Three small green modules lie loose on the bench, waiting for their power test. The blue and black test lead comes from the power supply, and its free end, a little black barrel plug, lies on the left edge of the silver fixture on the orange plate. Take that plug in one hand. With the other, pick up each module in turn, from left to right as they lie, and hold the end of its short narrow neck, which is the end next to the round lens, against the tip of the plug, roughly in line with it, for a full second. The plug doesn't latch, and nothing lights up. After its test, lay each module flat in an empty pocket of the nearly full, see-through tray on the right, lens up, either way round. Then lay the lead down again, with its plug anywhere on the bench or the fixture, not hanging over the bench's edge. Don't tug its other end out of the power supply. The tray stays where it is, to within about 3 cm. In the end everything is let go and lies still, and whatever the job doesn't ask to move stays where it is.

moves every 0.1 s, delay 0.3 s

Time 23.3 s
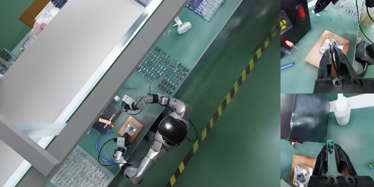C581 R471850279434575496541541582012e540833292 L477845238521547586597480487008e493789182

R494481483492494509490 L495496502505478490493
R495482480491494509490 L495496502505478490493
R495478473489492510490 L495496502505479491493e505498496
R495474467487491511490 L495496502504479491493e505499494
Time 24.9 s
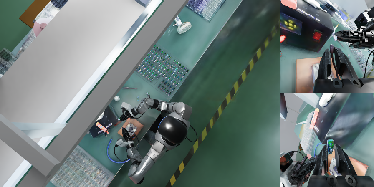C581 R466835258421547461512574566012e539836282 L472836245460529587567444549008e495786182

R496490489495497505490 L502501500500497498493
R497490490495498504490e499499499 L503502500500497498493e501503498
R496491488495498505490 L503500501501497498493
R496491488495498505490 L503499502501497498493
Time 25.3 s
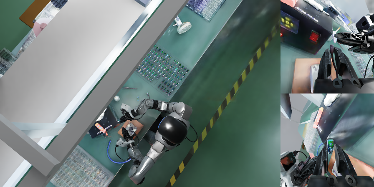C581 R466834254420542457507577563012e539836281 L472836245455528585561441552008e495787181

R495491488495498505490 L503498502502496498493
R496493490496499503490e498499498 L503499502501498499493e501504497
R496493491496499503490 L503499502501498499493
R495493491496499504490 L502499501501497498493
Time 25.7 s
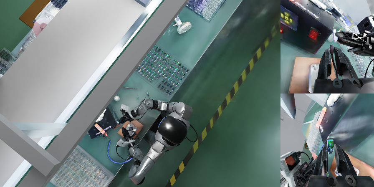C581 R465833252420538454503580561012e539836281 L471835246451528583557438555008e495789181

R494493492496500504490 L503500501501497497493
R495494495497500503490 L503499501
R496496497 L503500501
R496496499 L503500501
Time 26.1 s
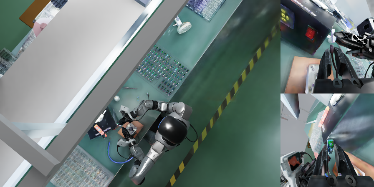C581 R464832250420534451499581558012e539836281 L471835246448528581553437556008e495790180

R497496500 L503500501
R497496500 L503500501
R497496500 L502500501
R497496500
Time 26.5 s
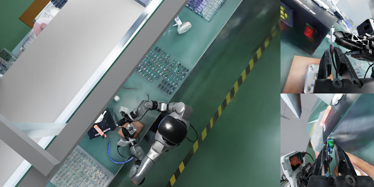C581 R464832249420533450498582558012e538836281 L471835246448528581553436556008e495790180

R496496501
R496496501
R497496500
R498496499
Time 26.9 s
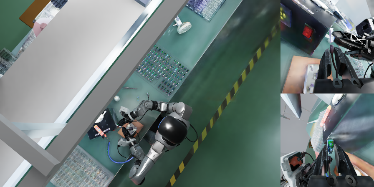C581 R464832249420533450498582557012e539836281 L472835246449528581553436556008e495790180

R498496499e500500500 Le500502499
R500497497
R501497496
R501497497e502501501 Le500502499
R502496496
R503496494
R503496494
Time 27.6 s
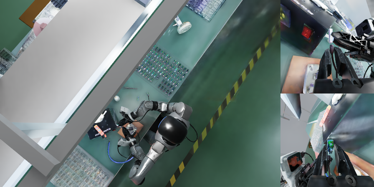C581 R465832249420534451499581558012e539837281 L472835246449528581553436556008e495790180

R501494495
R500493495
R500493495
R500493495
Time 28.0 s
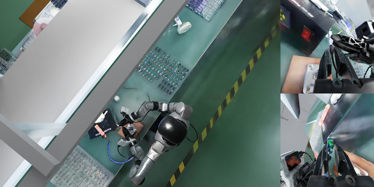C581 R465833248419535452500581558012e540837281 L472835246449528581553436556008e495790180

R500492495
R500493495
R500493495
R500493495
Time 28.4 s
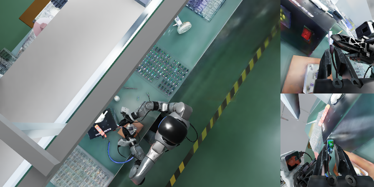C581 R465833248419535452500581558012e540837281 L472835246449528581553436556008e495791180

R500493495
R500493495
R500493495
R500492495
R500493495
R500493495
R500493495
R500493495
R500493495
R500493495
R500493495
R500493495
R501493497 L502501500
R502495499 L504501501
R503495500 L506502501
R504496500 L506503501
R505498500 L506503501
R506499500 L506502501
R506498500 L508503502
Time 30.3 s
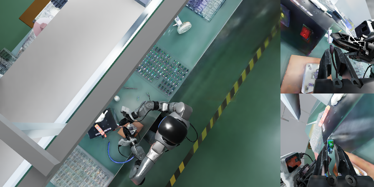C581 R466833250418533453500581558012e541838282 L474835247448527581553436555008e495793179

R506498500 L508502503
R507495500 L509502506
R507493501 L508501507
R507493500 L507500507
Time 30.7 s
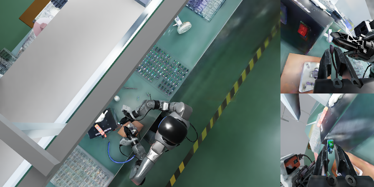C581 R467834252418534453500581558012e542838283 L475835248448527581553436555008e496795178

R506494500e500502495 L505498507
R506493499e500502493 L505498507
R506493500 L505497507
R506493501 L505497507
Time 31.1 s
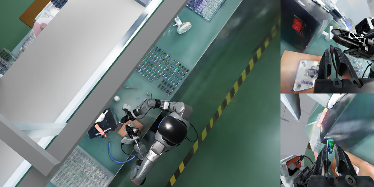C581 R468833254418533453500582558012e543838283 L477836250448528581553436556008e496799177

R506492498 L504498506
R505494497 L503498504
R503496496 L502499502
R503496495 L501499501
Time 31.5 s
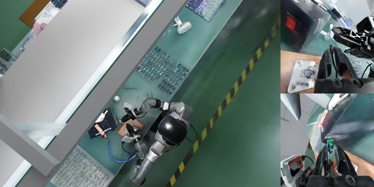C581 R469831256418533453500582558012e543838282 L479835252448528581553436556008e496801177

R502497495 L501498501
R502497494
R502497495
R502497495
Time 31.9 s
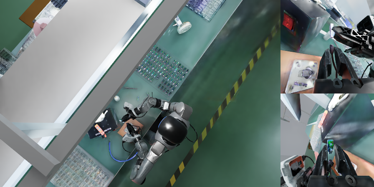C581 R470831256418533453500582557012e543838283 L479835253449528581553436556008e496802177

R502498496
R501499497
hold
hold
hold
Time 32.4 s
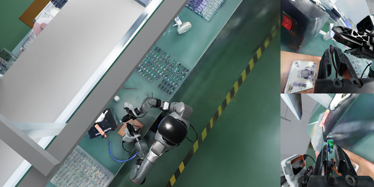C581 R470830255419532451498582557012e543838283 L479835253449528581553436556008e496802177

R503502500
R505503500
R506504500
R504503500
R504503499
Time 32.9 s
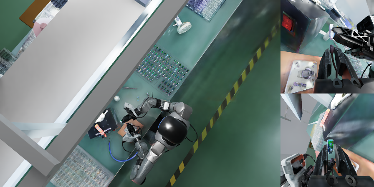C581 R471830254419532451498583556012e544839282 L479835253449528581553436556008e496802177

R505504499e504503493
R504503499e504503497 Le500502500
R503503502
R502503501
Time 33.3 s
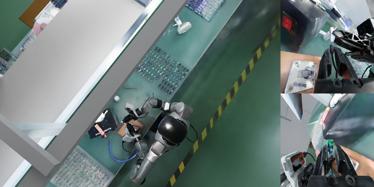C581 R473831253419531450498583556012e545840282 L479835253449528581553436556008e496802177

hold
hold
hold
hold
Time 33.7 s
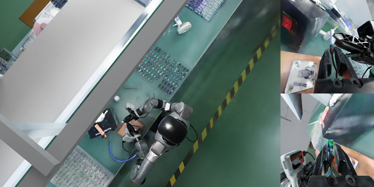C581 R473831254418531451498583556012e546840281 L479835253449528581553436556008e496802177

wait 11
R496499508502499502490
R493497516504498505490
R498499526507495506490
R504499536509494506490
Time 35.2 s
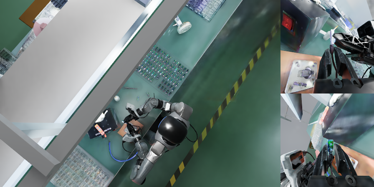C581 R473832255419531450496581558012e546839284 L479835253449528581553436556008e496802177

R511499538511491507490 L501502500
R516498536511490507490
R512498528508493505490e508491520
R513499528508494505490
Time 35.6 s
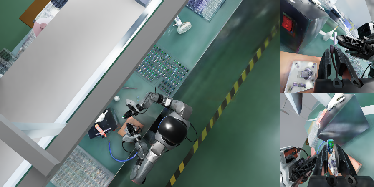C581 R475833264422533447486573566012e548837292 L479835253448528581553436556008e496802176

R515500531510493505490
R513501531510495504490
R515500528510494504490
R517500530511493505490
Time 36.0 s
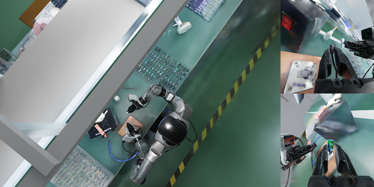C581 R482835274427537443475564573012e552833301 L479835253449528581553436556008e496802176

R514501528511495504490
R514501526511494505490
R517502528512492505490
R515502528512494504490
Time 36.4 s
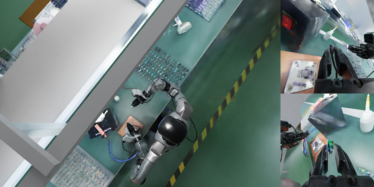C581 R489838283432544441467554578012e559828308 L479835253449528581553436556008e496802176

R515501526511494504490
R518502529512493503490
R515501529512495503490
R516501529512494502490
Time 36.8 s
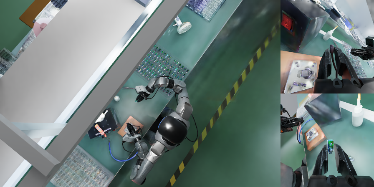C581 R497842291439551440457542580012e566821313 L479835253449528581553436556008e496802176

R519502531513493502490
R517502529512495502490
R517502529513494502490
R520502531514492501490
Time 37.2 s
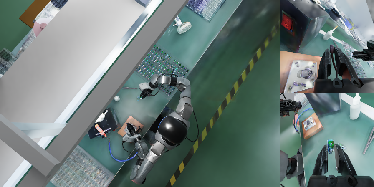C581 R504844298445559441451534580012e571817315 L479835253449528581553436556008e496802176

R517501530513494501490
R519502529513493500490
R522503532514492499490
R519502530513494499490
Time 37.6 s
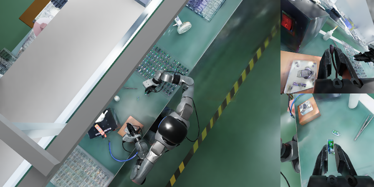C581 R512848306452568444443525578012e576812316 L479835253449528581553436556008e496802176

R520502530513493499490
R524503531514492498490
R521502530513493499490
R520504529513492499490
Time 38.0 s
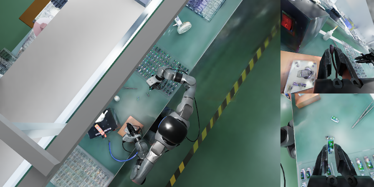C581 R520851313461576448436518575012e578809316 L479835253449528581553436556008e496802176

R519504529513492499490
R520505529513493498490
R513501522509496499490
R509500520508497501490
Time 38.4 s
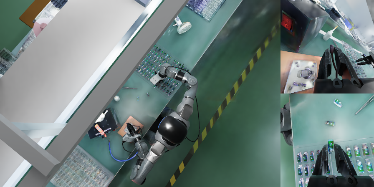C581 R528854320470583454428512569012e580808316 L479835253449528581553436556008e496802176

R507500519508497502490e500491501
R507501519508497503490e500491502
R506500517506498503490
R503498514504499503490
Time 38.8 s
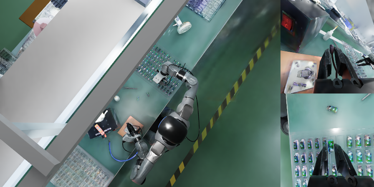C581 R533857325476588459423508563012e580807316 L479835253449528581553436556008e496802176

R501496514505499503490
R501497514505499503490
R502497514505499503490
R502497514505499502490
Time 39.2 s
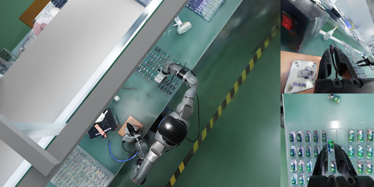C581 R535859328477589461421506561012e580806316 L479835253449528581553436556008e496802176

R501496513505500502490e498493502
R500495511504501502490e499492502
R499494509502502503490
R498494507501502503490
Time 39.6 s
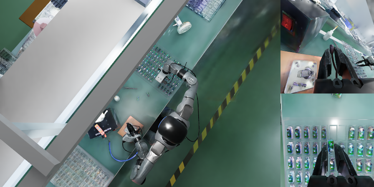C581 R536860329478590463419505559012e580806316 L479835253449528581553436556008e496802176

R497492508502502503490
R496492508502502504490
R495492508502502504490
R496492507502502503490
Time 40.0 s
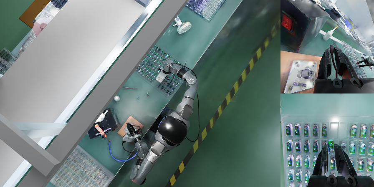C581 R537861330479590463419505559012e579805316 L479835253449528581553436556008e496802176

R497495504
R499497502
R499499501
hold
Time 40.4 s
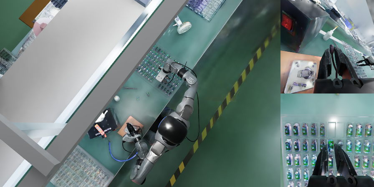C581 R536859331476590465420503560012e579805316 L479835253449528581553436556008e496802176

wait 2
R500503500
R500506500
R500508499500499500490
R502507500
R503508500
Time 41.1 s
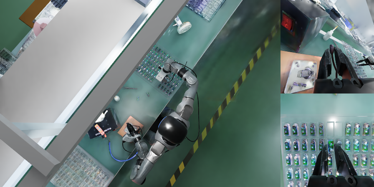C581 R535859331475590465420501560012e579805316 L479835253449528581553436556008e496802176

R503510499
R503511499
R504509499
R504506499
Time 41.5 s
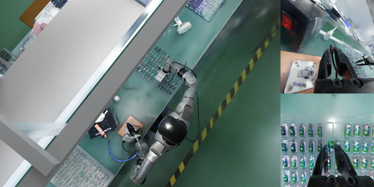C581 R535861331474590465420500560012e579806316 L479835253449528581553436556008e496802176

R504505499
R504504499
R504504499
R503504499
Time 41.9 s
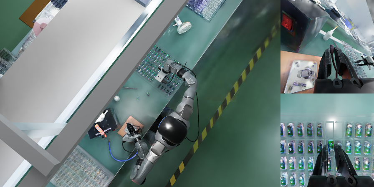C581 R535862331474590465420501560012e578807316 L479835253449528581553436556008e496802176

R502503499
R501502500
hold
hold
hold
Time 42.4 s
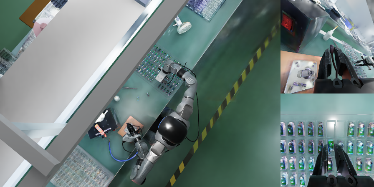C581 R536863331475590465420502560012e578807316 L479835253449528581553436556008e496802176

hold
R500499500500499500514
R500499500500499500514
R500500500500500500510
hold
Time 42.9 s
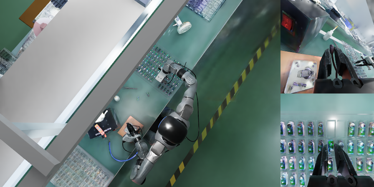C581 R536863331475590465420501560014e578807316 L479835253449528581553436556008e496802176

hold
hold
R497489497500498500500
R493478494500496500500
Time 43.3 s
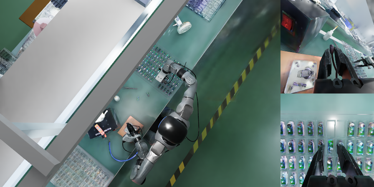C581 R536863331476590465420501560024e578807316 L479835253449528581553436556008e496802176

R483474484500492501500
R474476477499489502500
R477483479499490501500
R477490478499489500500
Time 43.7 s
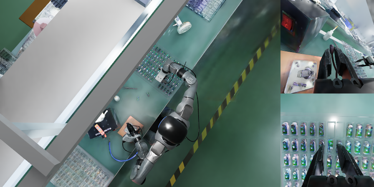C581 R533857329478591464416501555024e577805317 L479835253449528581553436556008e496802176

R476497475499488499500
R471498472500486500500
R482499482501491499500e485496503
R482500482501491499500e482496502
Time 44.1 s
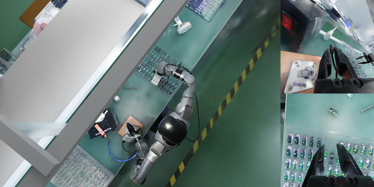C581 R525853322482590460410501544024e574804318 L479835253449528581553436556008e496802176

R478501478500489499500
R471502470498486500500
R481501482500491500500
R482503485501491499500
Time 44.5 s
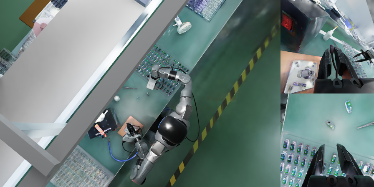C581 R516853314487590459405501532024e567805318 L479835253449528581553436556008e496802176

R478505481501489500500
R472505477501487500500e467499494
R482504486501491500500e477494496
R486506489500493500500
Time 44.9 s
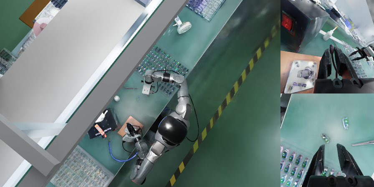C581 R507855305495590457401501515024e557807317 L479835253449528581553436556008e496802176

R489509487499494500500
R486507487499493501500
R487504491501494501500
R489503494501495501500
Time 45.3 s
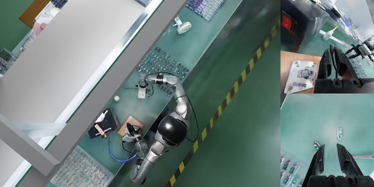C581 R503857301499590457400503507024e549807315 L479835253449528581553436556008e496802176

R492502495501496501500
R493502495500496501500e489493496
R493501496501496501500e489492496
R493501493499497501500
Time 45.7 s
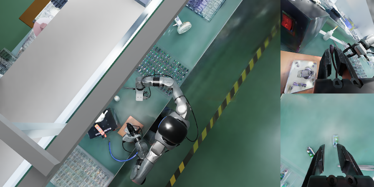C581 R499860298501590457400502502024e544808313 L479835253449528581553436556008e496802176

R494502493499497500500
R493500494
R495498496
R497497498
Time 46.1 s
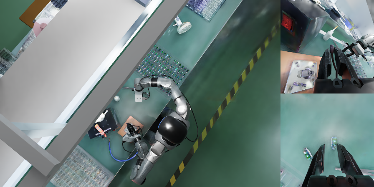C581 R498861297503591458400502498024e542808312 L479835253449528581553436556008e496802176

R497497498
R497497499
R497497499
R498497498
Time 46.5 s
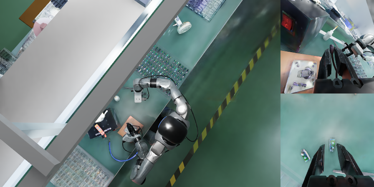C581 R497861296503590458400502497024e540808311 L479835253449528581553436556008e496802176

R499498498
R499499498
hold
hold
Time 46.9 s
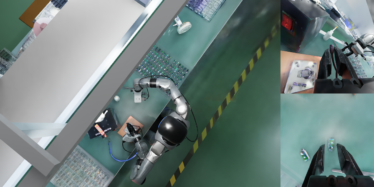C581 R496861296503591458400501497024e540808311 L479835253449528581553436556008e496802176

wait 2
R500504500500502500500
R499507500500503500500
R499509500500504500500
R501507501
R501507502
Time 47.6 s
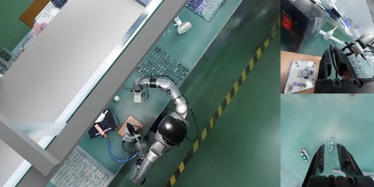C581 R496861296502590457400501498024e540808311 L479835253449528581553436556008e496802176

R501508502500502500500
R501509502
R502508502
R501506502
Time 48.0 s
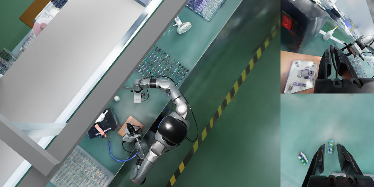C581 R496863295501590457400501501024e540809311 L479835253449528581553436556008e496802176

R502504502e498497500
R502503502e499496500
R502502500
R501502501
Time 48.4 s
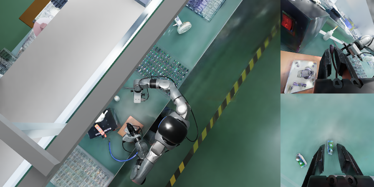C581 R496865295500590457400501501024e540810311 L479835253449528581553436556008e496802176

hold
hold
hold
hold
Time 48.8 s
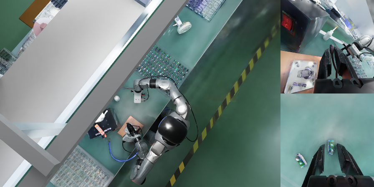C581 R496865296500590457400501501024e540809311 L479835253449528581553436556008e496802176

hold
hold
hold
R500499500500500500476 L500500501500499500493
